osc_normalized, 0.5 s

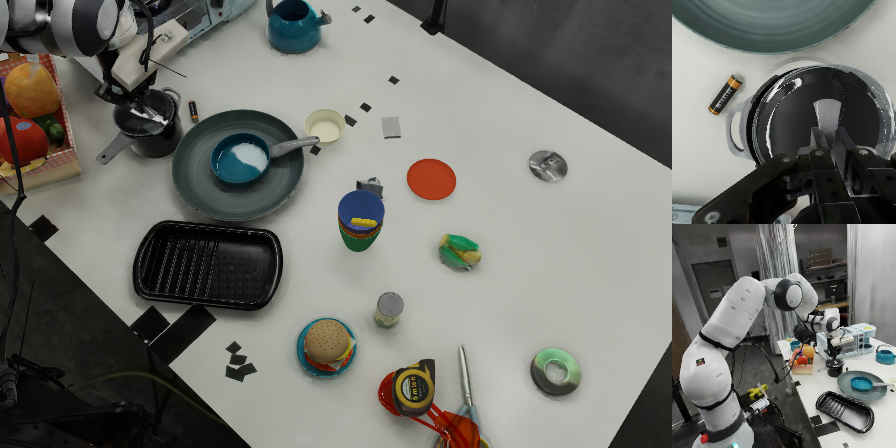R 678 153 116, -2 -1 -100, -98 22 2, 12. Camera 192 -431 929, 43 17 -88, 39 -92 1

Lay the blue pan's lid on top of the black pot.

[-0.003, -0.001, -0.002, 0.000, 0.000, 0.000, 0.99]
